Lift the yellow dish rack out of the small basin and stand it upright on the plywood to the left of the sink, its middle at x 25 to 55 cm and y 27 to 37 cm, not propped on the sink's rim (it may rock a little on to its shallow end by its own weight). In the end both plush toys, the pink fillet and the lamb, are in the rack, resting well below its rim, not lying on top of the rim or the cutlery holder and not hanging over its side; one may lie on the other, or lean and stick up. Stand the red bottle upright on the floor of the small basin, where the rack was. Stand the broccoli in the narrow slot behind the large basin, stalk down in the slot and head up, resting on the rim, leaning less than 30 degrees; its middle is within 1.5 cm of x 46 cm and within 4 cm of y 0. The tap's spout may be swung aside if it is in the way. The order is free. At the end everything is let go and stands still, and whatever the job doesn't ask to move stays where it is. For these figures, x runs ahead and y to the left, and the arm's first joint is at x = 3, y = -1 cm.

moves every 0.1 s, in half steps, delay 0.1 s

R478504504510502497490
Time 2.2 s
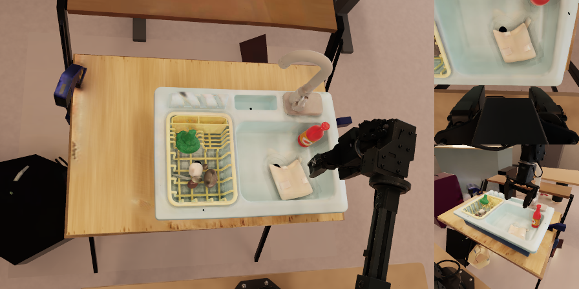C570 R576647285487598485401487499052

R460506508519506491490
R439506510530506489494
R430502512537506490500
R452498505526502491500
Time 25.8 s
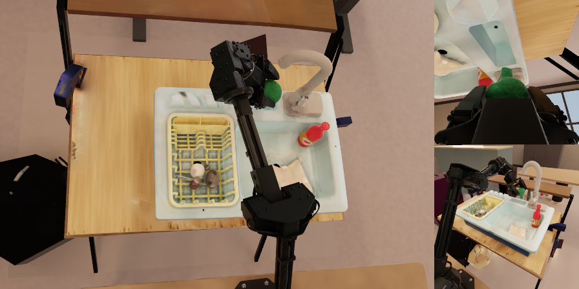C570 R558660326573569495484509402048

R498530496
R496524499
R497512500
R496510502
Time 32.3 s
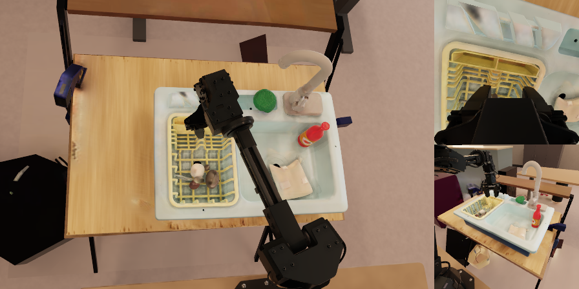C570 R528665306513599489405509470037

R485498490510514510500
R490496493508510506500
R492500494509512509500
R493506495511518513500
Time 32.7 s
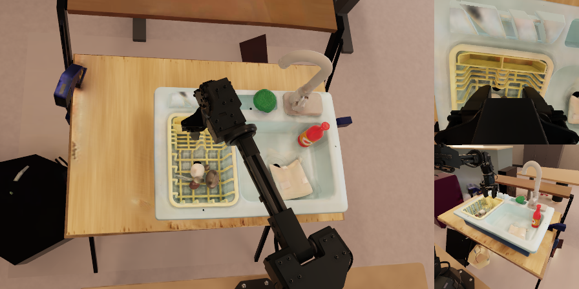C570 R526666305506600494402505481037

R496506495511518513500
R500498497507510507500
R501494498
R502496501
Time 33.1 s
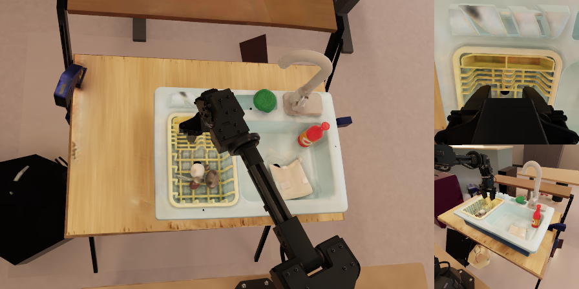C570 R525668304500600498401500489037

R502496501
R502496501
R502496501
hold
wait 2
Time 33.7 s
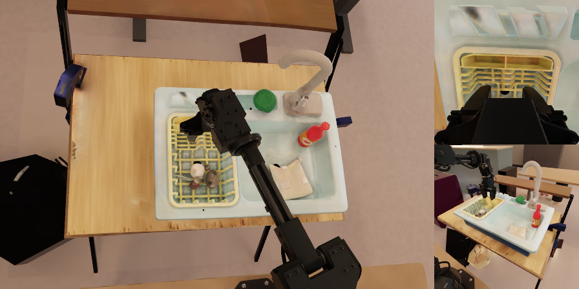C570 R525667304500600499401500489037

hold
R500518500
R501534498
R505538496
R504532498
R504524498
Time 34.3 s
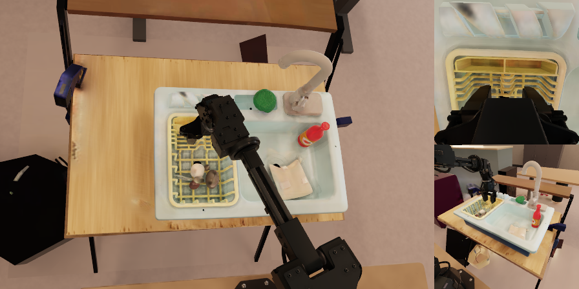C570 R525672304499600500401499490037

R501520498
R501520498
R500520500
R501520498
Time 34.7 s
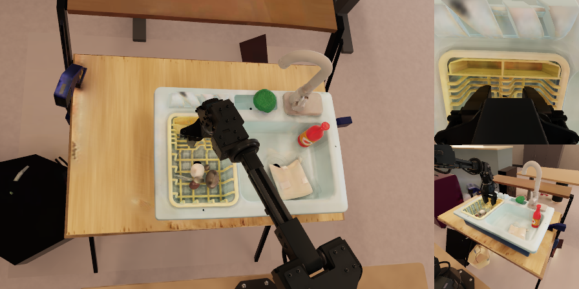C570 R526675304499600501401499490037

R501522498
R501520498
R500514500497500498469
R500510500497500498469
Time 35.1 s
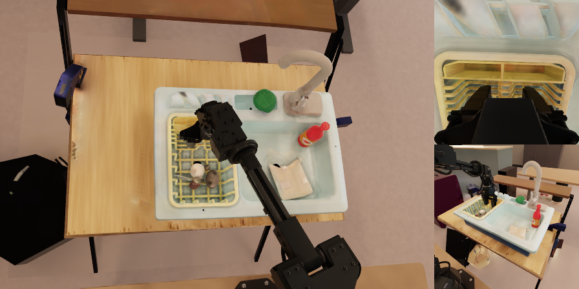C570 R526677303499600501401499490030

R501508498497500498483
R501508498497498498489
R500508500498498499489
R500508500498500499489
R501508498
R501508498
R500508500
R500506500
R501508498
R500508500
R500508500
R501508498
R500508500
R500508500
R501508498
R501508498
R500508500
R500508500
R501508498
R500508500
R500508500
R501508498
R501508498
R500508500
R500508500
R501508498
R501508498
R500506500
R500506500
R499464502
R497420500
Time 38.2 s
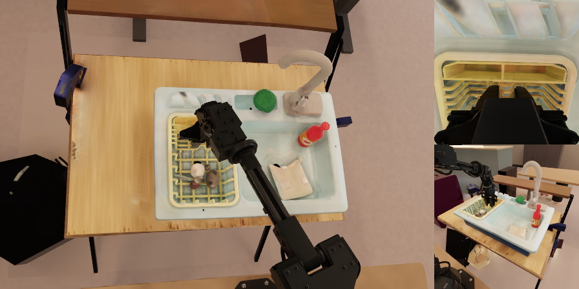C570 R526677303499600500400499491017

R490398497
R481386496
R456430493
R431476487
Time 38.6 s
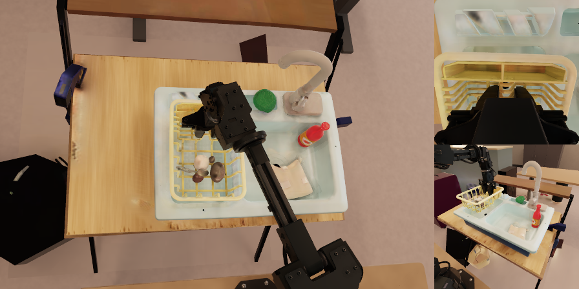C570 R524660304499600500400499493017

R425498481497494498490
R426504484495494497490
R426506484495496497490
R426506484
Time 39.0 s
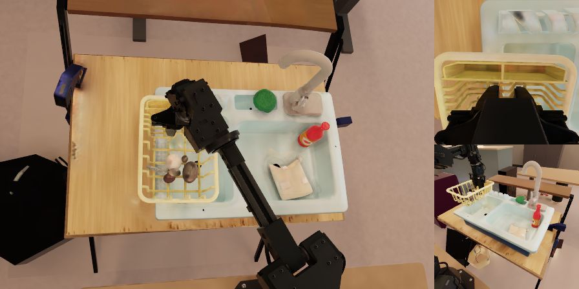C570 R510656302498600501400498493017

R422508481498494496490
R422510481498496496490
R422512481498496496490
R426526479498496496490
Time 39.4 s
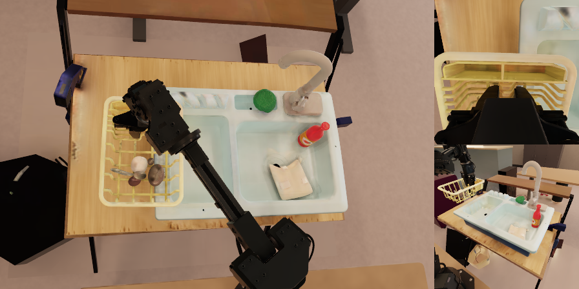C570 R497656300497600501400497493017

R431540480496496495490
R435544481496496495490
R456562486496496495490
R478576486496496495490
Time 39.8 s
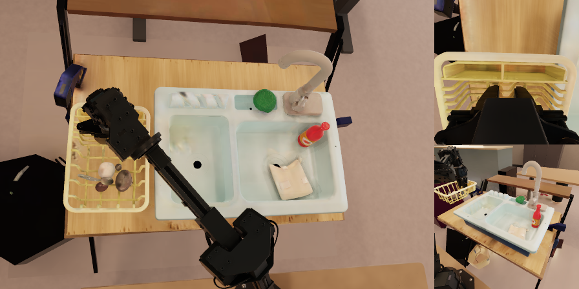C570 R484661298497600501400497493017

R487576493
R493550495
R497544498
R498546496
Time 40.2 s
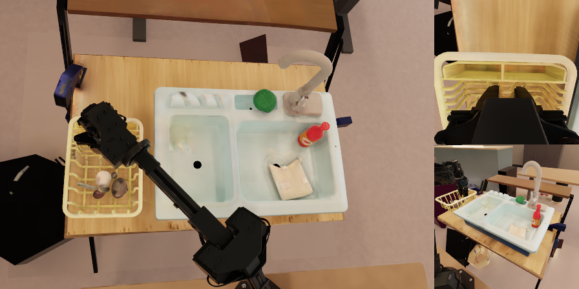C570 R481675296499600499400499492017

R500540497
R500532497
R500522497
R498520499
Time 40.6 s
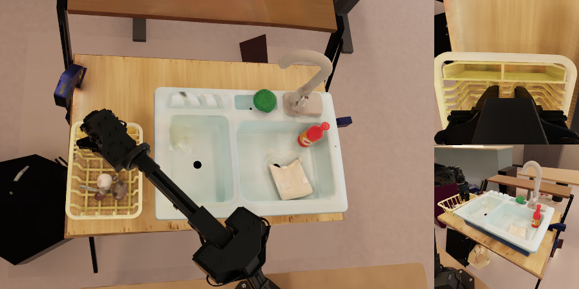C570 R481682296499600499400499492017

R500520500
R500520500
R498520499
R498520499
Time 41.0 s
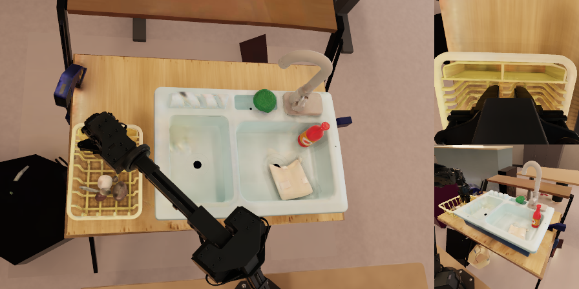C570 R481684296499600499400499492017

R501520498
R500516497
R498508499
R498508499
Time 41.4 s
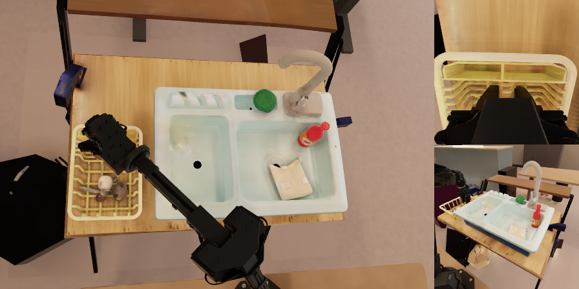C570 R481686296498600499400498492017

R498508499
R498506499
R500508497
R498508499
R501506498
R501508498
R500508500
R498508499
R500506497
R500506497
R500508500
R500508500
R500506497
R500506497
R500506497
R498508499
R500508500
R501506498
R500506497
R500508497
R500508497
R501508498
R500506500
R500508497498498499519
R500506497498498499519
R501508498500498497513
R501506498
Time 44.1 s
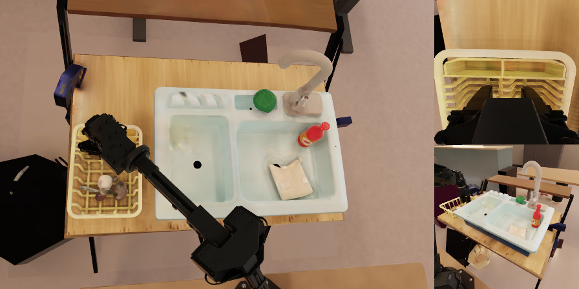C570 R481686296498600500400498492034

R500506497
R500506497
R501506498
R497458498
R495410497
R514394500500490500500
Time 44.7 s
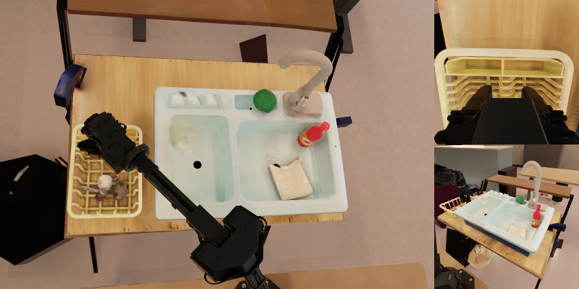C570 R481683296499600499400499492035

R535400503502482501500
R557434499500480500500
R574466504502484501500
R582480502501486498500
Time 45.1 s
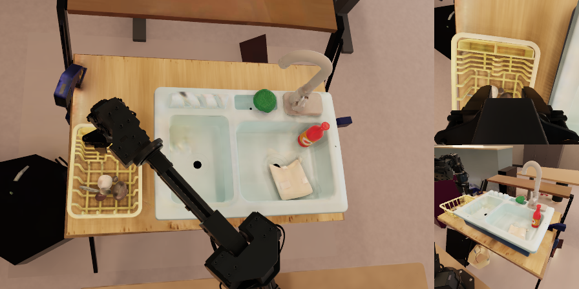C570 R488668296499600498402499481035

R551484505503492500500
R548480502503492502500
R562484500502484501500
R574482499502484501500
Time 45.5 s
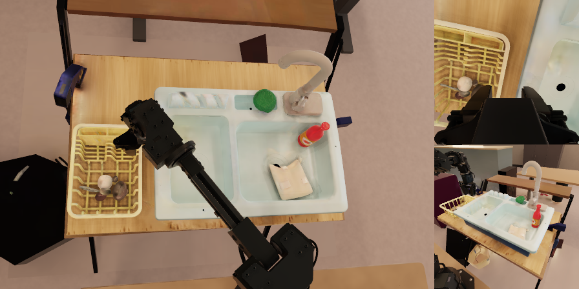C570 R498666296500600498403499475035

R553482506503492502500
R551482505503492500500
R564486504501484498500
R574484504502484501500
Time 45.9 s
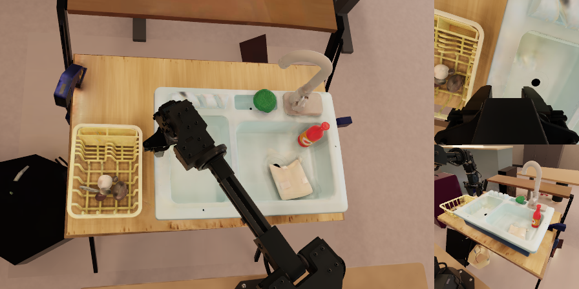C570 R511664296500600497407499464035

R554484507503494502500
R553486506503494500500
R563488505501484498500
R574484506500484500500
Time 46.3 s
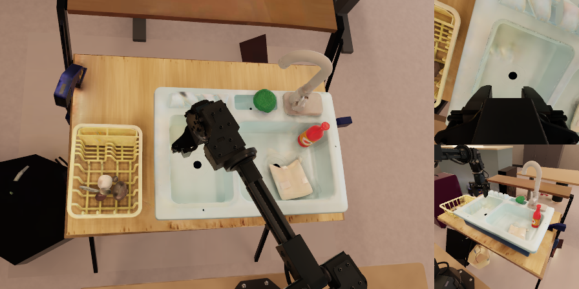C570 R522662296500600498410499456035

R556486508502494501500
R554488507502494501500
R564488507500484500500
R574486506500486500500
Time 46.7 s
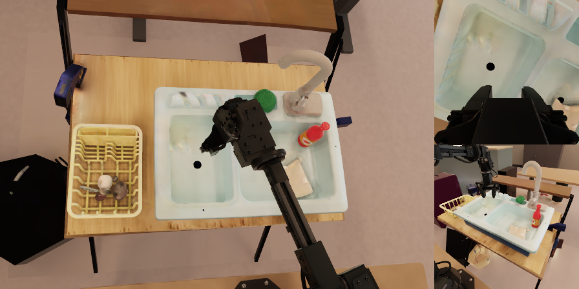C570 R534660298500600498415499448035

R554490504
R551490507498492499500
R561490514498484499500
R572488520500486500500
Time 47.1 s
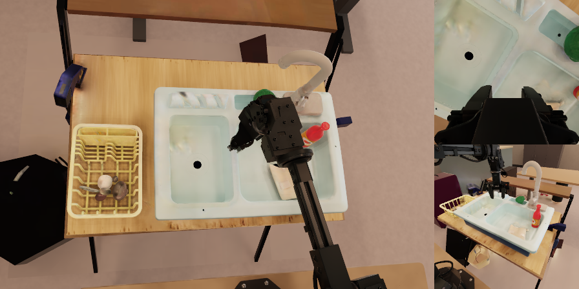C570 R545659300499600500419499441035

R552490513497494500500
R551492512497494500500
R561492514497486500500
R573494515496486499500
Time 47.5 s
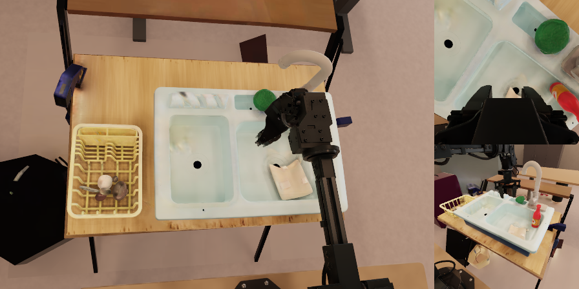C570 R556656304499600502425500434035

R555498510496494499500
R552498510496494499500
R559494513496484499500
R564494517496486499500
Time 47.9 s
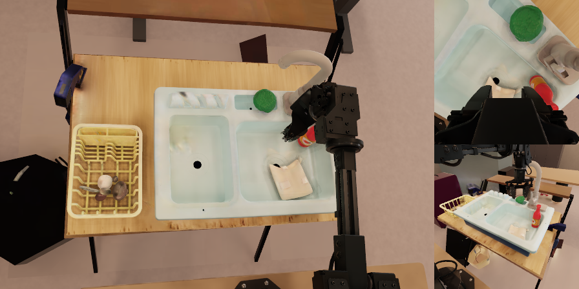C570 R567654307500600502430501428035

R552500510494492501500
R540506506494492501500
R535506506494490501500
R531508505494492501500
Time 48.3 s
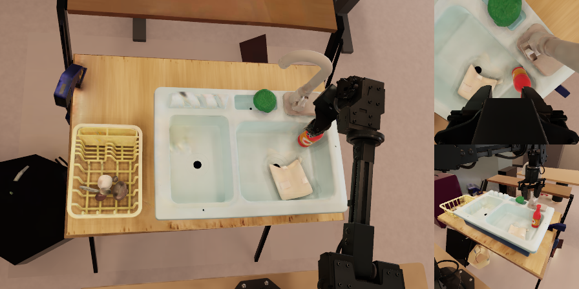C570 R577653310500600501436501424035

R526508504496494502500
R520508502496492502500
R517506500494494501500
R516504502497494500500
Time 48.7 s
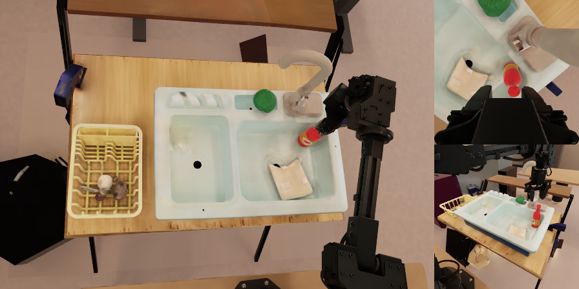C570 R582654311500600501439501421035

R514506500497494500500
R514504500494494501500
R513504502497494500500
R510506500
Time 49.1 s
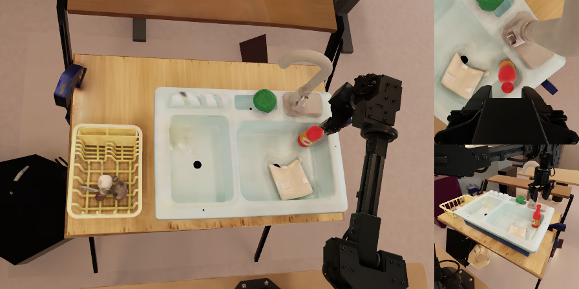C570 R585654312500600501441501419035

R504504498
hold
R501504498
R501504498
R501504498
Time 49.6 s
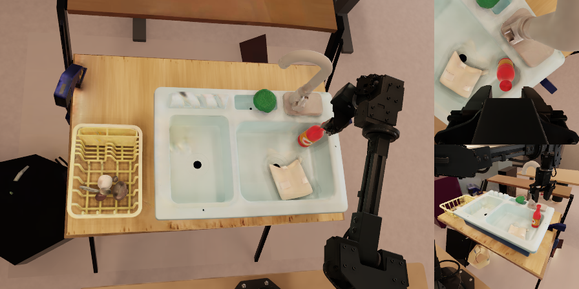C570 R586655312500600501441500419035

hold
hold
hold
hold
hold
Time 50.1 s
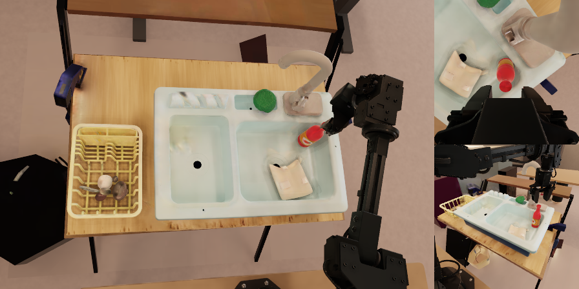C570 R586655312500600500442500419035

hold
R498518499
R498532499
R497536498
